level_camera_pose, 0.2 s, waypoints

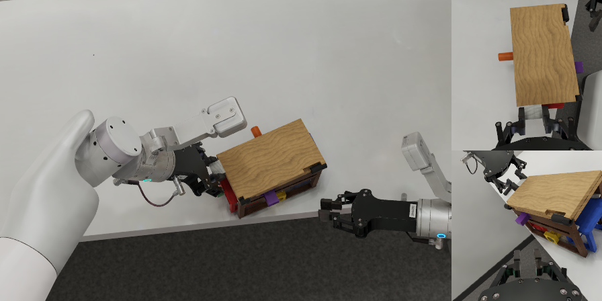R 164 969 303, -95 26 16, 27 48 83, 19. L -22 946 364, 52 82 24, 41 0 -91, 24. Camera 1060, 0 92 39, 100 0 0
R541742326405526516527548583019 L495736341552582524541500409024

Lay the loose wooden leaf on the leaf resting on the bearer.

L495737341552582524542500409037
